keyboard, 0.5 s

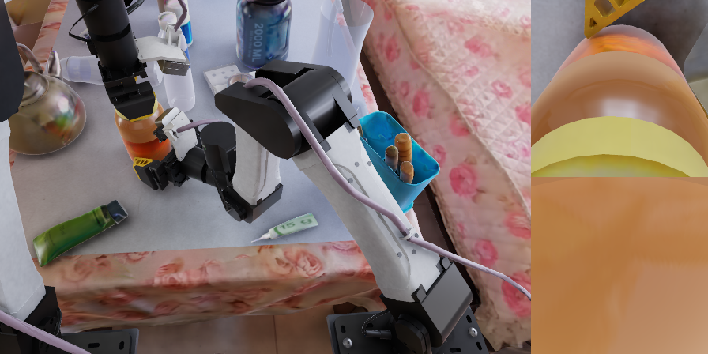R -181 568 459, -86 17 48, 49 1 87, 82. L -196 453 468, 3 100 2, 41 1 -91, 69. Camera 608, 5 82 57, 100 -6 0

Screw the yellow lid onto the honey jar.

R> d2 w2 x11 L> d2 w2 q10 l1 x10
